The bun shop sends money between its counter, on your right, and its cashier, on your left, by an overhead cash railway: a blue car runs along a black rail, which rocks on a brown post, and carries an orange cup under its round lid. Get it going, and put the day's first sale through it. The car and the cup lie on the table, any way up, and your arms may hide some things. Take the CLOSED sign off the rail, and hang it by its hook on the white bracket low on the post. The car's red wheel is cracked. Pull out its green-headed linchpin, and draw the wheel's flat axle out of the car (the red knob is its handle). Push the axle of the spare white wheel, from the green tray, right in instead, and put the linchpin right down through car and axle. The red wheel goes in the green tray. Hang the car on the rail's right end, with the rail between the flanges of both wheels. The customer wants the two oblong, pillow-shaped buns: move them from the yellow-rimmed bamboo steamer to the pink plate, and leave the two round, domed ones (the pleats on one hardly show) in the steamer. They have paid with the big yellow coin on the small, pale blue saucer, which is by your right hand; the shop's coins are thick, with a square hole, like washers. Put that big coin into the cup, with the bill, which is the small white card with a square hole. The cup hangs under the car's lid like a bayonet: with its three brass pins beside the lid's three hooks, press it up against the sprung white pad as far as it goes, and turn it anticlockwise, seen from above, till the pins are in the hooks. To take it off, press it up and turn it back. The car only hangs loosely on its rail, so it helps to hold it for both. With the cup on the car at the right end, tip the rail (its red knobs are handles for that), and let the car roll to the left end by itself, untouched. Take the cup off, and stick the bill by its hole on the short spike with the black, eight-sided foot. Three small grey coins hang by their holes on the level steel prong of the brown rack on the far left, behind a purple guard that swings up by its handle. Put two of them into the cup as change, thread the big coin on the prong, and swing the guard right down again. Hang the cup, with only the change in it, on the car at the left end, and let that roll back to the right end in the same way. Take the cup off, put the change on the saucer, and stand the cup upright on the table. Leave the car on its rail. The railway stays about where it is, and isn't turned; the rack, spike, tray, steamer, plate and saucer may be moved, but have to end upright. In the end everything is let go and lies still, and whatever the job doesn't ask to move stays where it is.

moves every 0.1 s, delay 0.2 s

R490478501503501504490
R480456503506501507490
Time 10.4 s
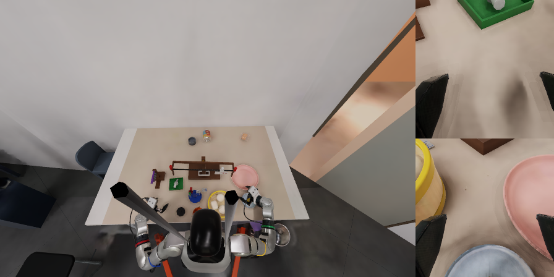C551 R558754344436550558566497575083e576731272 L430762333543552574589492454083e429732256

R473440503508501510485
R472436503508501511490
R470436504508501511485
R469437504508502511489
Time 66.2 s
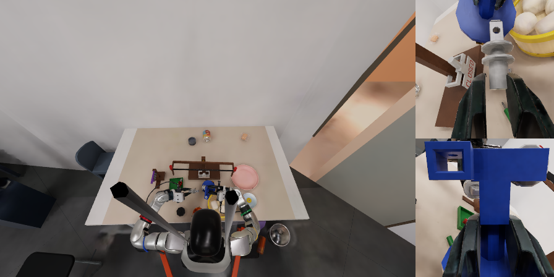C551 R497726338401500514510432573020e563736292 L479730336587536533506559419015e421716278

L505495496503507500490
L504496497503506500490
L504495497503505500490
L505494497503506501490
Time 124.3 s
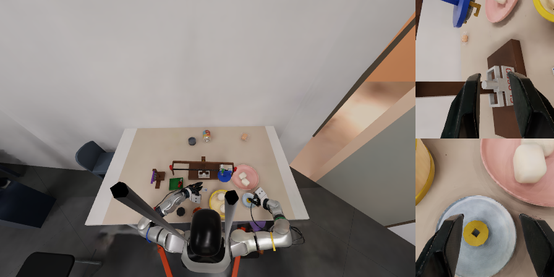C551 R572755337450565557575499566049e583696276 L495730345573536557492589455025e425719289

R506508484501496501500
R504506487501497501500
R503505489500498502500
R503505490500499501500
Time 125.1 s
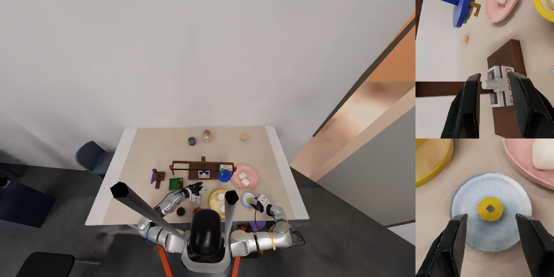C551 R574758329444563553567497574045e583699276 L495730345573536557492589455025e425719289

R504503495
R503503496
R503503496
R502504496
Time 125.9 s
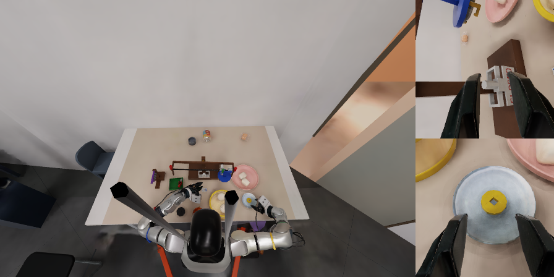C551 R574759328444563553568498574045e583699276 L495730345573536557492589455025e425719289

hold
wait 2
R497506504
R494511508
R493513510500499501500
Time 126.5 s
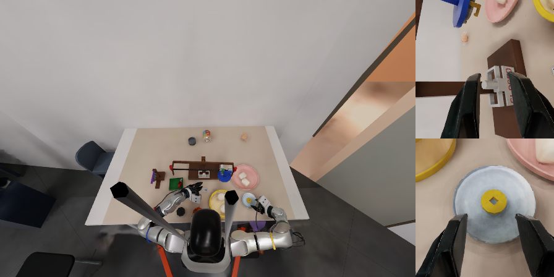C551 R574759328443563553567499574045e583700276 L495730345573536557492589455025e425719289

R495510509
R496507507
R498504506
R496504506
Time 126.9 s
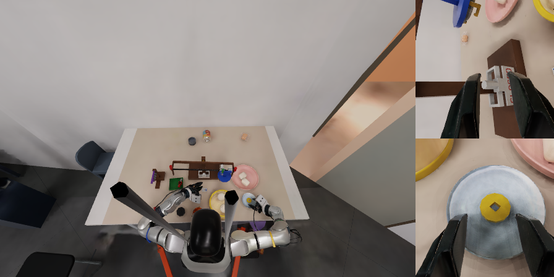C551 R572763330442563552567500574045e583703279 L495730345573536557492589455025e425719289

R496505506
R495506505
R496506504
R498503502500500499460
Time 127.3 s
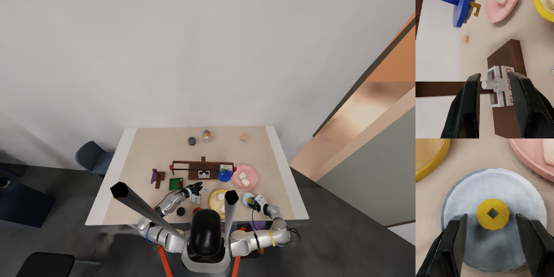C551 R570765333442562553568500574044e583704280 L495730345573536557492589455025e425719289

R499502501500500499460
R499501500500500499470
R500502499500499499470
R499502499500499499470
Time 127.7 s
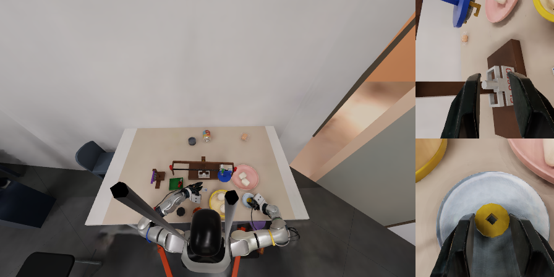C551 R570765333442561554568500573031e583705280 L495730345573536557492589455025e425719289

hold
R499502499
R500502498
R500501499
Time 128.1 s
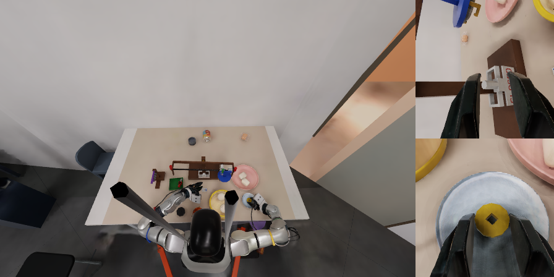C551 R570765334443561554568499574031e583705280 L495730345573536557492589455025e425719289

R500501499
R500501499
R500501499
R500501499
hold
R496487498499499500490 L487504497
R493472496499498500490 L475509494
R489469497500497501490 L475507494
R479472496501493501490 L478502495
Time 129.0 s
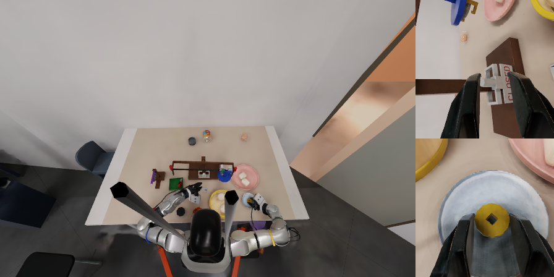C551 R570762332443564552567499574031e583702279 L491733344572538558491588453025e423717286

R470475493501489501490 L476503495
R466474490502487501490 L473506495
R463475489502486502490 L473505495
R460476489502486502490 L473504495
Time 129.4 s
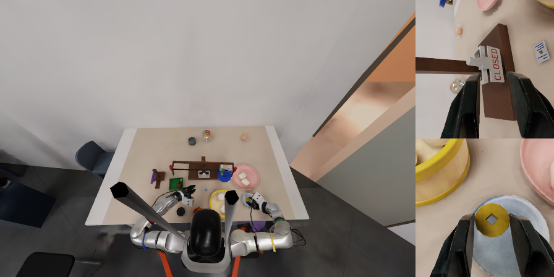C551 R562753329439564546560500580031e583695274 L482736342573538557491588454025e420713279

R460476490502486502490 L473505495
R459479490502485501490 L483501498
R457483490502484502490 L492498500
R459485490502485501490 L498498500
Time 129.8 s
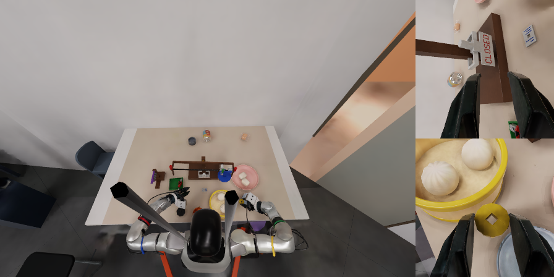C551 R551747325432564536547500588031e582691271 L473738340573536557492589454025e419710275

R458488491502485502490 L498499500
R456490491502484502490
R457492491502485502490
R457493491502485501490
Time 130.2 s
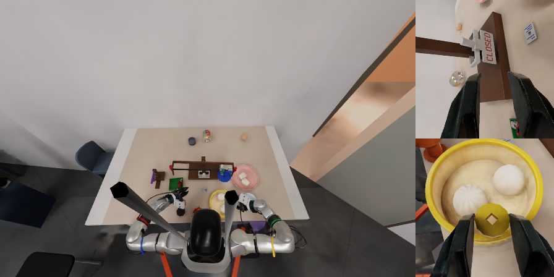C551 R537744322426563523530501595031e582691273 L473738340574536557492589455025e419709275

R457494490502485501490
R457494490502485502490
R458494490502485502490
R456494490502484502490
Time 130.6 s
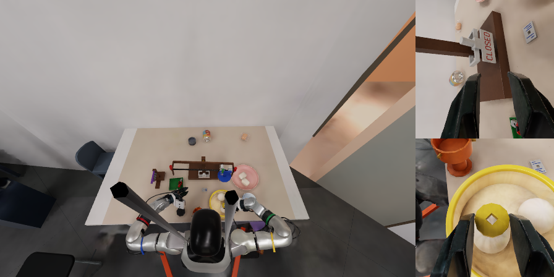C551 R523744318423563510514501599031e581694280 L473738341573536558492589455025e419709275

R458494490502485501490
R458494490501485501490
R460494490501486502490e485515532
R461493491501487503490e483515530
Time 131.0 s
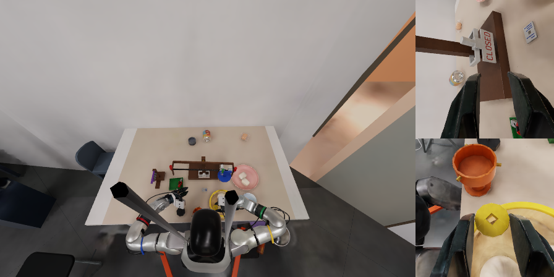C551 R509744315423564496495500600031e579698290 L473738341573536558492589455025e419709275

R474492495501492503490
R478492497502493502490
R479492497502494502490
R477492495501493503490
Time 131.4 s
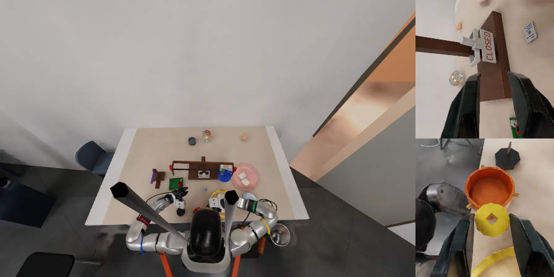C551 R500744313424564487483501599031e574702299 L473738341573536558492589455025e419709275

R481492497501494503490
R484492496501495503490
R486492497501495502490
R487492497501496502490
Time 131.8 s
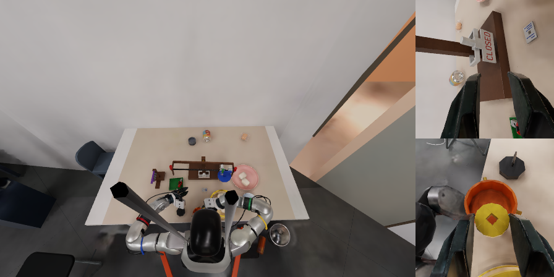C551 R494744312425563482477501597031e570703304 L473738341573536558492589455025e419709275

R487492496501496503490
R488492496501496503490
R488491497501496503490
R491492498501497503490
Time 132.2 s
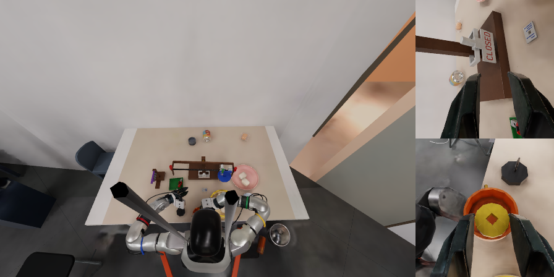C551 R491744311426564479473501596031e568703306 L473738341573536558492589455025e419709275

R493492498500498503490
R495492498501498503490
R495492497501498503490
R495491497501498503490
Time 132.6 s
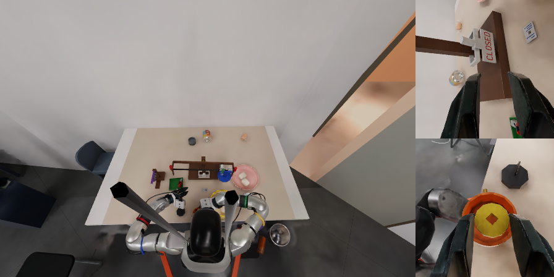C551 R490744311426564479473500596031e566703307 L473738341573536558492589455025e419709275

R495491497501498503490
R495492498500498503490
R496494499
R498496499
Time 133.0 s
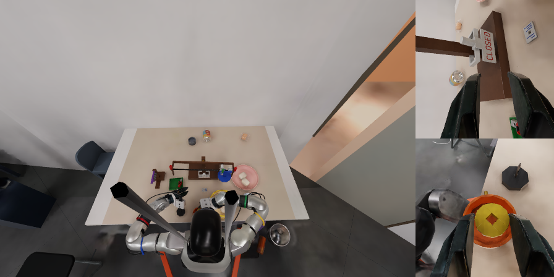C551 R489743311425563478472500596031e566703307 L473738341573536558492589455025e419709275

R499498500
hold
hold
hold
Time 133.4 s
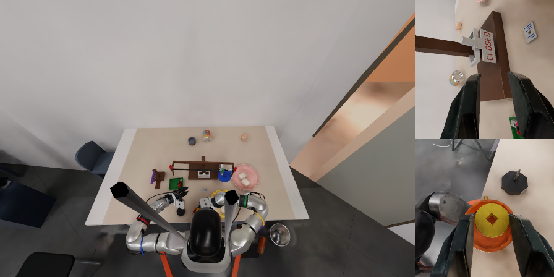C551 R488742311425562478471499596031e566704307 L473738341573536558492589455025e419709275

R497506498
R494511497
R493515497
R496514500
R498512501
R499511501
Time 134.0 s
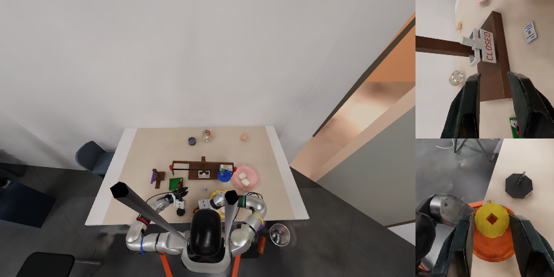C551 R486745309424561476470500595031e564705308 L473738341573536558492589455025e419709275

R500512500
R500511500
R500511500
R500510500
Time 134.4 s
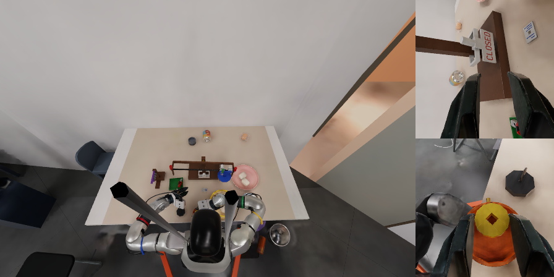C551 R486748309424561476470500596031e564707309 L473738341573536558492589455025e419709275

R501507500501500499514
R501505500501500499507
R501504500
R501503499
